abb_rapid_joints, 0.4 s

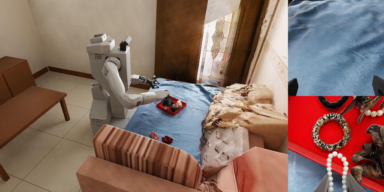R joints -64 -54 84 99 -21 -41 53, 557 -166 69, 3 32 -95, 100 -10 0, 21. L joints -31 4 2 -127 3 25 0, 445 244 73, 94 0 -34, -1 -100 -2, 89. Torso joints -625. Base. Camera 556 -1785 1302, -12 82 -56, 99 14 0
T_ROB_R: MoveAbsJ [-64.0,-54.3,84.4,98.7,-20.6,-40.5,53.3], vmax, fine, tool0;
T_ROB_R: g_MoveTo 21.1;
T_ROB_L: MoveAbsJ [-31.4,4.2,2.2,-126.9,3.2,25.3,-0.1], vmax, fine, tool0;
T_ROB_L: g_MoveTo 89.3;
Set_torso [-625.0];
Set_base [0.0,0.0,0.0];

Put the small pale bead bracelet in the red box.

T_ROB_R: MoveAbsJ [-62.5,-50.8,84.4,101.4,-20.8,-45.3,49.7], vmax, fine, tool0;
T_ROB_R: g_MoveTo 15.2;
